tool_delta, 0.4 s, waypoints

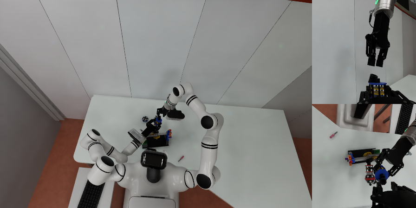R 61 1058 546, -25 96 7, -97 -25 -5, 30. L 38 1124 525, 66 4 75, 75 5 -66, 41. Camera 1423, 2 86 51, 100 -3 0

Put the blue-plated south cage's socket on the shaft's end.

R500500500500500500501 L488531462494492480459
